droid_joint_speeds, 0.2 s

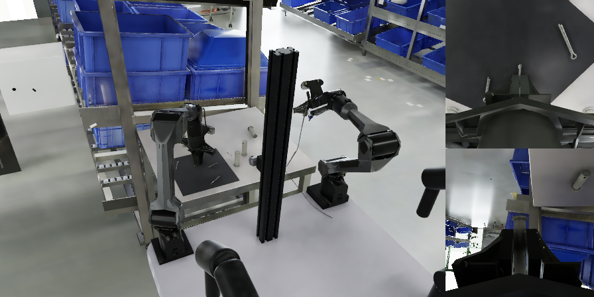R joints -7 40 -35 -1 36 0, 237 -328 189, 79 -13 -60, 13 99 -4, 13. L joints -33 109 -78 -1 61 24, 311 95 15, 1 -7 -100, 83 55 -3, 1. Camera -811 448 870, 77 -31 -56, -38 -93 0

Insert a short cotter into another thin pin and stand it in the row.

[0.00, 0.00, 0.00, 0.00, 0.00, 0.00, 1.00, 0.00, 0.00, 0.00, -0.01, 0.01, 0.02, 0.99]
